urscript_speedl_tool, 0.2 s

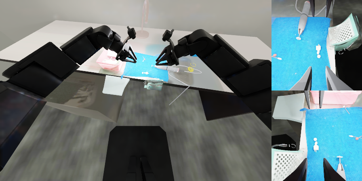R 120 275 336, -72 68 13, 17 0 99, 25. L -6 277 356, 76 64 -8, -10 0 -99, 21. Base. Camera 376, 0 86 50, 100 0 0

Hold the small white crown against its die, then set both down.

halt
